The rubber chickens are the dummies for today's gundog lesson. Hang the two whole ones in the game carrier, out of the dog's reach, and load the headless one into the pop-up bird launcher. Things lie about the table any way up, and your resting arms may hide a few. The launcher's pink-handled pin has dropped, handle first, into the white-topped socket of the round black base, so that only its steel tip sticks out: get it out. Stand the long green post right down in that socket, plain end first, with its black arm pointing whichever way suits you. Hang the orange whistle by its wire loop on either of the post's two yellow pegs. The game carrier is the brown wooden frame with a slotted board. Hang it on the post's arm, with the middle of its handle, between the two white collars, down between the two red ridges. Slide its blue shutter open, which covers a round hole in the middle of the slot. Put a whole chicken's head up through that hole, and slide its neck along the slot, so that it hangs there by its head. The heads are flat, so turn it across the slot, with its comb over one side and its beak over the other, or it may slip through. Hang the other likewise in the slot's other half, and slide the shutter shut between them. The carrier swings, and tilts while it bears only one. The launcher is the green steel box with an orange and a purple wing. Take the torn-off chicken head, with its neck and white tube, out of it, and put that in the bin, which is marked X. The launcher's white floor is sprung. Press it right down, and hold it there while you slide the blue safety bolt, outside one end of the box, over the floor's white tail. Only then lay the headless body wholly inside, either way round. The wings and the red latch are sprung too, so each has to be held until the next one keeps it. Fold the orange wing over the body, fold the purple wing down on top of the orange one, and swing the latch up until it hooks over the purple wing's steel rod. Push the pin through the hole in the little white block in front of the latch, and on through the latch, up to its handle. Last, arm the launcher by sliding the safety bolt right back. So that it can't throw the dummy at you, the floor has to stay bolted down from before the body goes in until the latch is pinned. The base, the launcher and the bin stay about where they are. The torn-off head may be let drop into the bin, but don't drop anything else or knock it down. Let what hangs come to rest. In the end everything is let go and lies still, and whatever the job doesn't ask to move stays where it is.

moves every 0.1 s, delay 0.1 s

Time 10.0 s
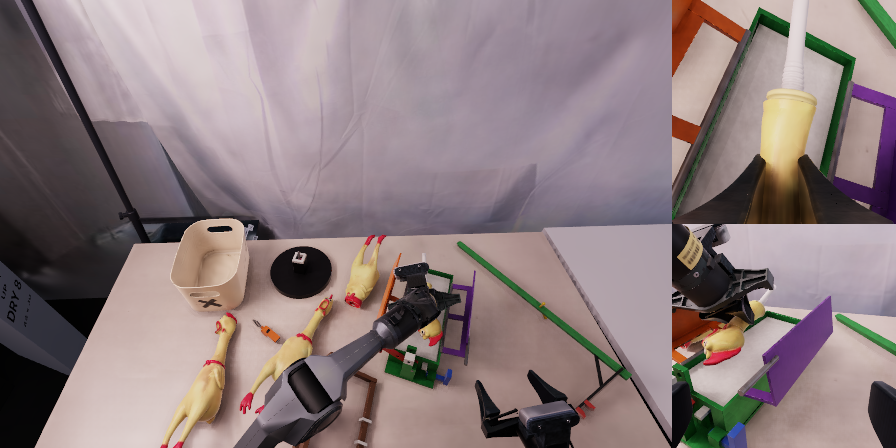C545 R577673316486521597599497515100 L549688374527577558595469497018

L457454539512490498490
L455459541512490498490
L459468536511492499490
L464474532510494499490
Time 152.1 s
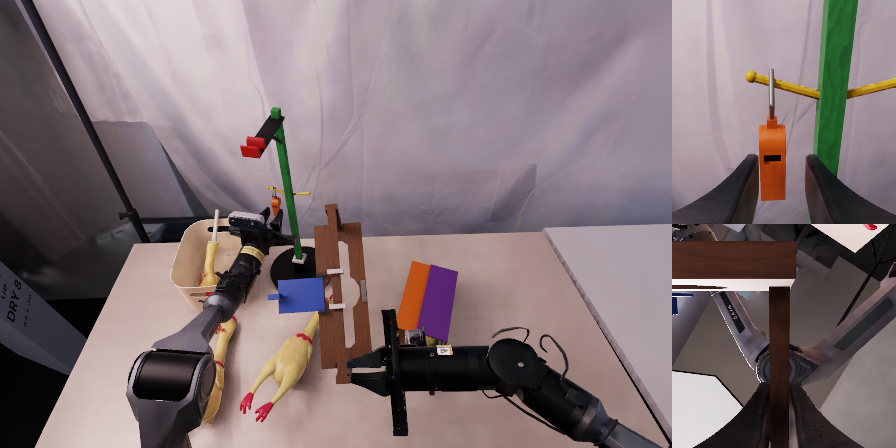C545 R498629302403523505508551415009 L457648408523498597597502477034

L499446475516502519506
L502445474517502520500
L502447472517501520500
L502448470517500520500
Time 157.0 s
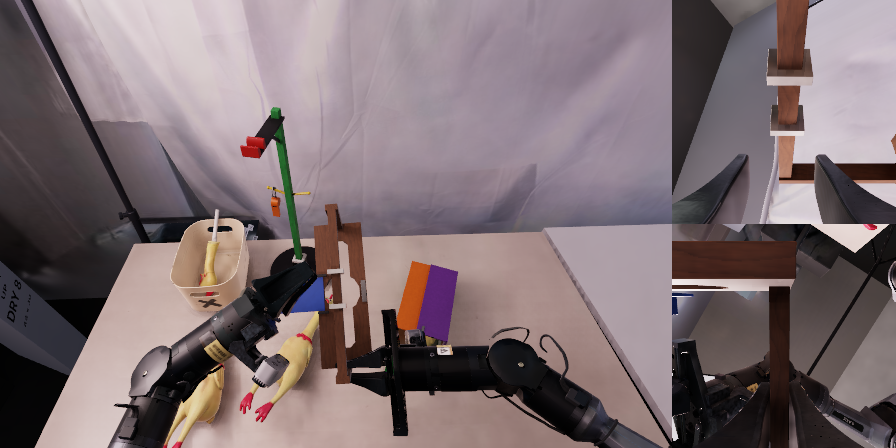C545 R498629302403523505508551415009 L489596324581466547505585552039

L516490514501497497500
L515489514501498497500
L513491513
L511491510
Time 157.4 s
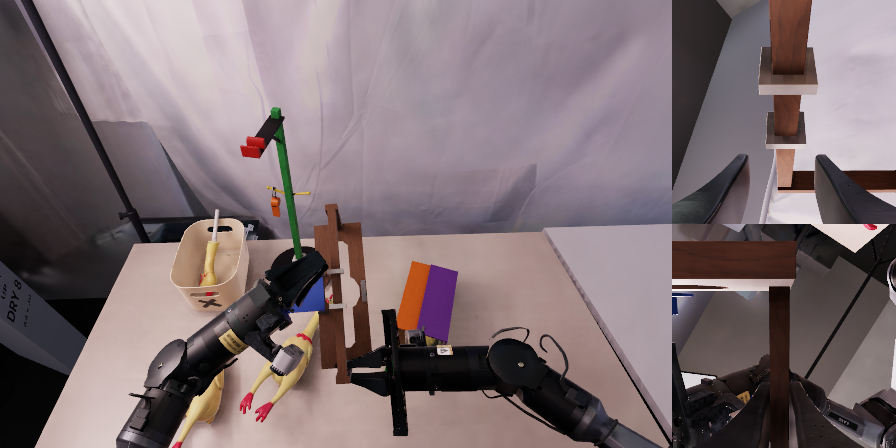C545 R498629302403523505508551415009 L494594328580465550505585552039

L509492507
L508492505
L508493505
L508493505
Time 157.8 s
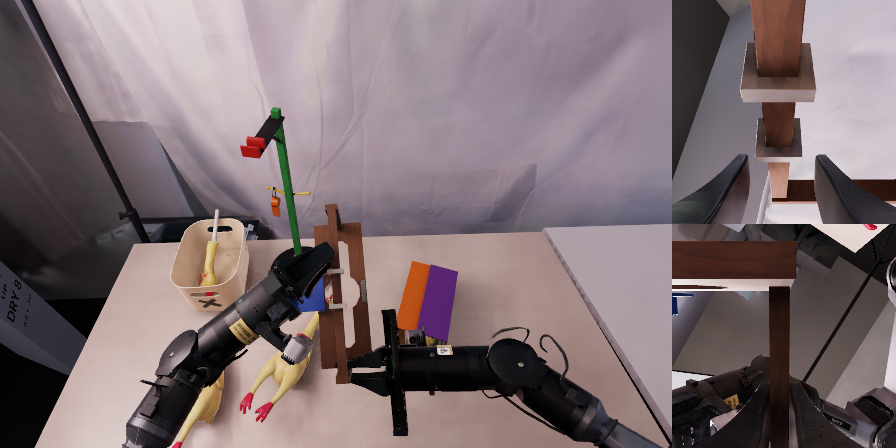C545 R498629302403523505508551415009 L496593330579465550505585552039

L508493506
L506493504
L504495503
L503496502
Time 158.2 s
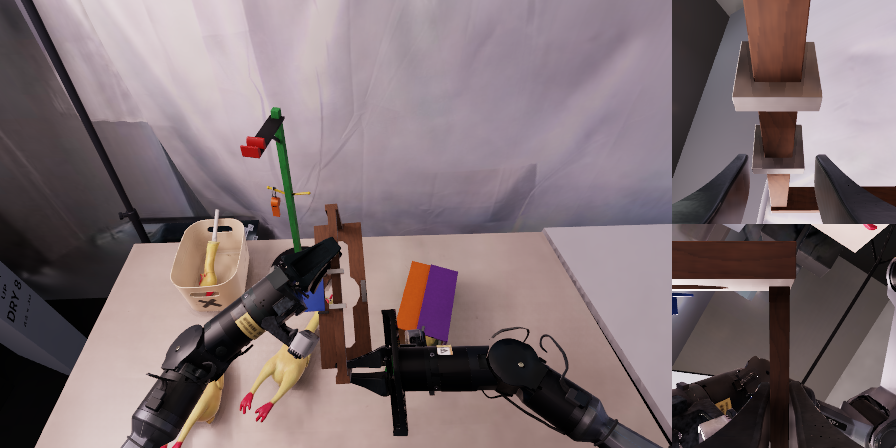C545 R498629302403523505508551415009 L498592331579465550505585552039

L503496501
L502496501
L502496501
L501497501
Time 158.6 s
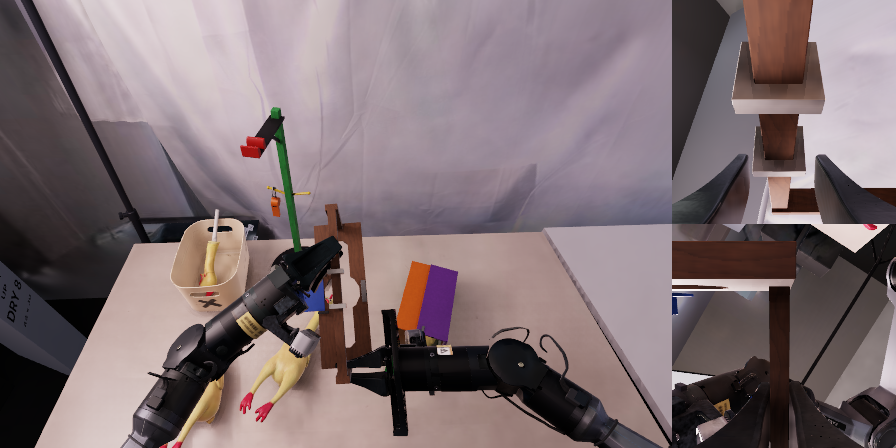C545 R498629302403523505508551415009 L498592331579464550505585553039

L501498501501500500461
L501499500501500500461
L501499500500500500476
L500499499500500500489
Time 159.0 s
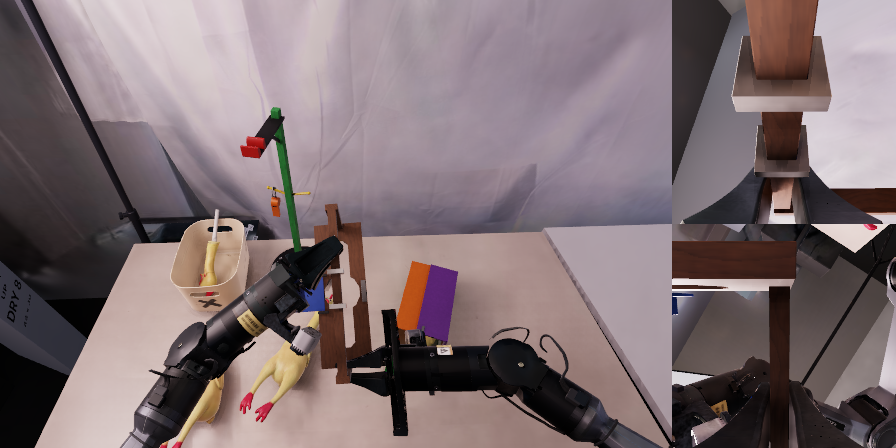C545 R498629302403523505508552415009 L498591332579464550505585553012

L500500499500500500489
L500500500500500500489
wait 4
R500500500500500500521
R500500500500500500521
R500500500499500500515
L500498498
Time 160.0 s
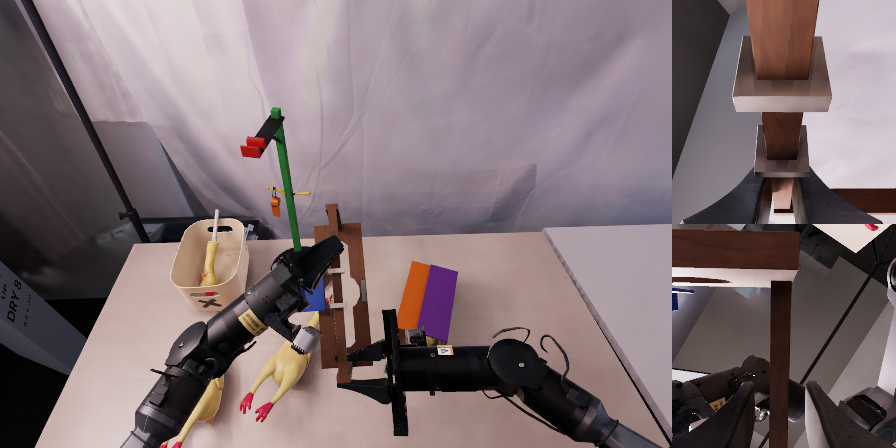C545 R498628302403523505508553415029 L498592332579465550505585553012

L500498497
L500498498
L500498498
L499498498
